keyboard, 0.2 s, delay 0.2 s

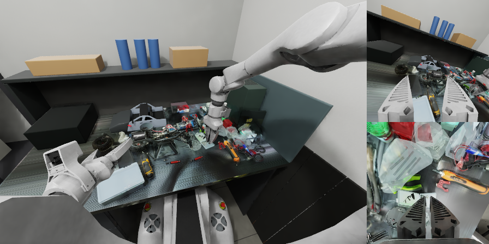R 153 540 561, -4 100 -2, 54 1 -84, 13. L -251 363 344, -4 34 94, 94 -30 15, 119. Base. Camera 565, 0 59 81, 100 -1 0

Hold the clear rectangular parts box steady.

-
